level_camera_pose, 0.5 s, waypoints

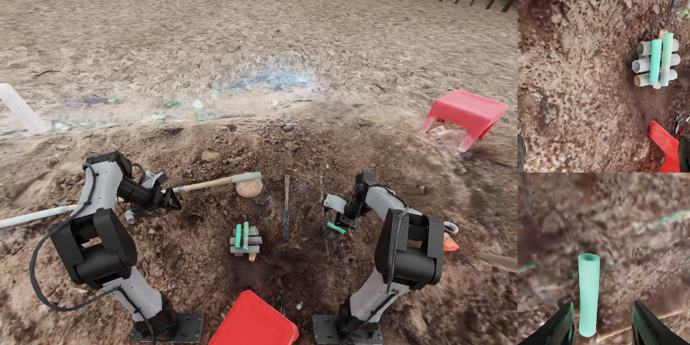R 318 754 430, -18 96 20, 40 -11 91, 39. L -291 634 391, 50 86 6, 86 -50 -3, 96. Camera 835, 1 75 66, 100 -2 0
R580689358482596520540489591039 L427659348550586506586450497096

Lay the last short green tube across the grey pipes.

R580699355482598508544501590039 L427659348550586507586450497096
